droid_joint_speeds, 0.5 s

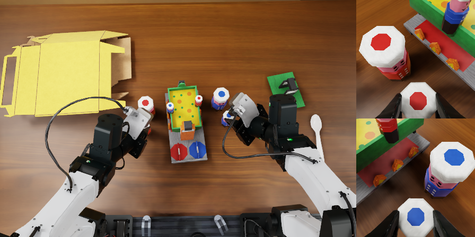R joints 5 75 30 -3 -30 -33, 300 -134 90, 51 55 -66, 75 -67 2, 31. L joints -17 66 22 0 11 14, 275 122 87, 61 -42 -67, -59 -80 -4, 31. Camera 28 21 917, 31 0 -95, -1 -100 0

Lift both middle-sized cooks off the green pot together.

[0.01, 0.00, -0.01, 0.01, 0.01, 0.01, 0.79, -0.01, 0.00, 0.00, 0.01, -0.02, 0.00, 0.79]
